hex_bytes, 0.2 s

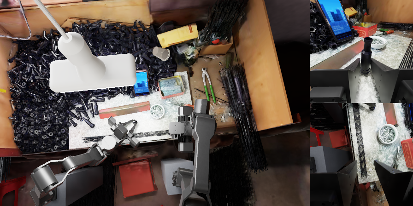R 105 876 97, -32 94 7, 2 -6 100, 34. L -104 973 145, 63 29 72, 75 0 -66, 17. Camera 1006, 0 97 24, 100 0 0

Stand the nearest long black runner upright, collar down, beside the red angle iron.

80080080080080080095E7ED803807800800800DE0
